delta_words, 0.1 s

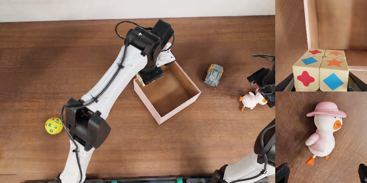R 440 783 306, 14 99 5, 47 -2 -88, 83. L 21 723 359, 2 99 16, 52 13 -85, 53. Camera 901, -1 93 37, 100 1 0

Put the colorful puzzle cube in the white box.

R close 1 L right 9 near 7 ccw 2 tipright 1 close 15
